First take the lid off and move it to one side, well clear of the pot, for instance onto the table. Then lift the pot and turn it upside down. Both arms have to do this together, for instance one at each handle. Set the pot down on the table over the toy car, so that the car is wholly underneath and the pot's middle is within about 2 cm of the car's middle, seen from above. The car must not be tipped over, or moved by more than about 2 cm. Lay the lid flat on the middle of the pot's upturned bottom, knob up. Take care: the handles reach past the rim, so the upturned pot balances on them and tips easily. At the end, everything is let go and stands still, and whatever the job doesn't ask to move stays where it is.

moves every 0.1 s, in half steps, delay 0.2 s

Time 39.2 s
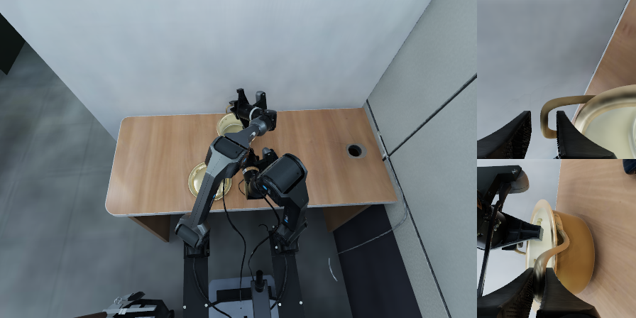C562 R500714380487533593510594468011 L487710422442549565515585450025

L497510512
L500508510
L502506508
L502506508
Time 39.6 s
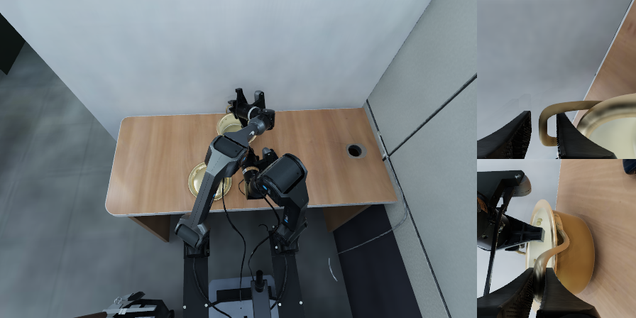C562 R500714380487533593510594468011 L486711423442549565515585450025

L502506506
L502506506
L502506506
L502506506
L502506506
L500506506
L500504504
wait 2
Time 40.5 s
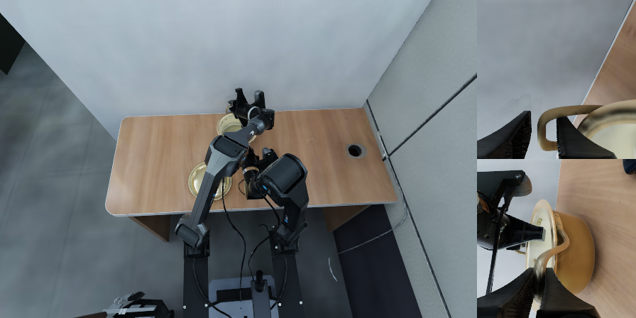C562 R500714380487533593510594468011 L486711424443549566516585450025

hold
L500500502502500500476
L500500502502500500476
L500498502502500498487
R496498498 L500496500504498494489
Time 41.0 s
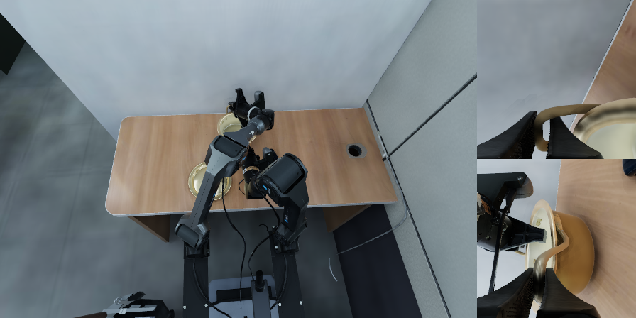C562 R501714380488534593511594468011 L486712424443549566514585449013

R496498498 L500496500506498494489
L500496500506498494489
R500494498502500500490 L502492502507496488490
R502490498502500496490 L504488500507496484490
